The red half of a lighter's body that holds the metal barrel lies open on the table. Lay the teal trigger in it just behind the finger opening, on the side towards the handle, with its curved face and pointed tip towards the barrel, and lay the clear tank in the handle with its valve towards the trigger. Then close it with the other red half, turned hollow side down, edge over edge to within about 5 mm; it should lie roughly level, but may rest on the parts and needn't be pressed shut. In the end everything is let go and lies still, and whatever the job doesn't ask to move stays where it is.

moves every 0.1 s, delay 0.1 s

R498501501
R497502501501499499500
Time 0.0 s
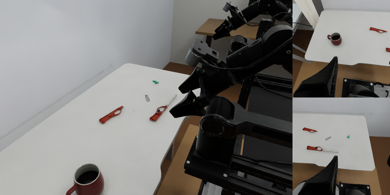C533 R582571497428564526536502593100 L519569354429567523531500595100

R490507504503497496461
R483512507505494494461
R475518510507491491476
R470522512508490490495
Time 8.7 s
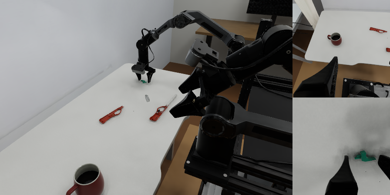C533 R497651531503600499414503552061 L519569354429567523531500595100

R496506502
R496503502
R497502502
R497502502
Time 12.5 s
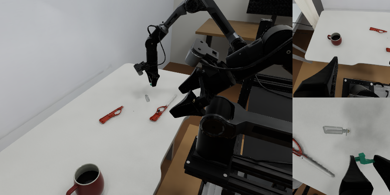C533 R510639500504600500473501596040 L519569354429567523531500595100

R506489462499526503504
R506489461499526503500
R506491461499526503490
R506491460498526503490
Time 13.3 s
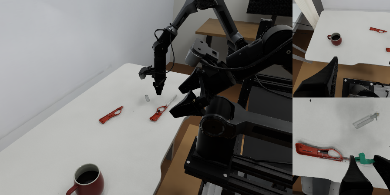C533 R519637475503600501527499596040 L519569354429567523531500595100

R507494462498524502504
R505494466498521502500
R504494471498518502490
R500494481498512502490
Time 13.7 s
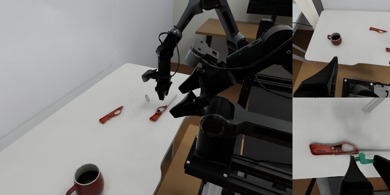C533 R522638464502600501548498587040 L519569354429567523531500595100

R499495485498510502504
R498496485498509502500
R499497486499509502490
R499497486499508502490
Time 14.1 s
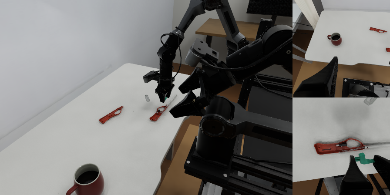C533 R524638459502600501557498582040 L519569354429567523531500595100

R499498487499507501504
R499498491499506501500
R497500493498505501490
R497503493498505501490
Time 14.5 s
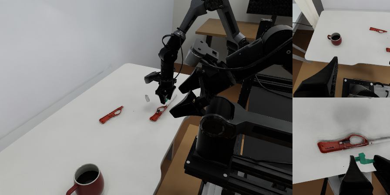C533 R524638456501600501563499578040 L519569354429567523531500595100

R496504493498505501504
R497503494499504501500
R496500495499503501490
R496498496
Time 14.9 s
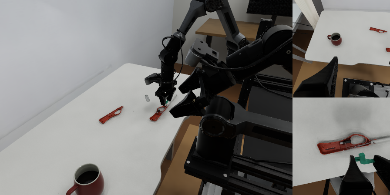C533 R525639455501600501565499576040 L519569354429567523531500595100

R495498497499501501504
R495498497
R495498497499501501490
R496498497
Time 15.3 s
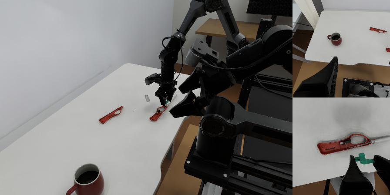C533 R525639455501600501565499576040 L519569354429567523531500595100

R496498498499501501504
R498499498
R499499499500500500490
hold
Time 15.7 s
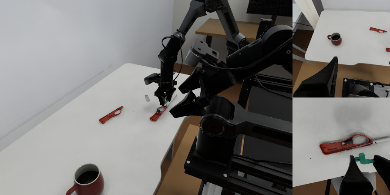C533 R524639454500600500566500575040 L519569354429567523531500595100

R500500500500500500504
hold
R501500500500500500490
R499503502
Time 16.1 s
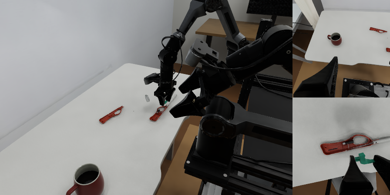C533 R523639454500600500566500575040 L519569354429567523531500595100

R496507503500499500504
R493514504
R489520503499498501490
R489521504
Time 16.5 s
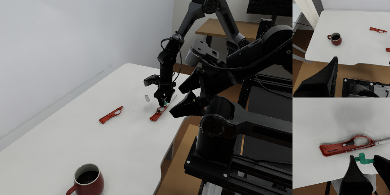C533 R523642454501600500566499576040 L519569354429567523531500595100

R490521504499499502504
R493516503
R495512502499500501490
R497507502
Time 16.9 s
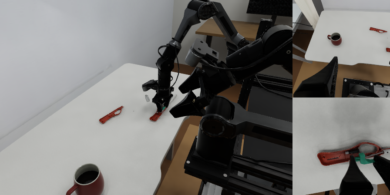C533 R521649455500600499565500576040 L519569354429567523531500595100

R497503502499500501504
R496501503
R497500503500500501490
R498500503
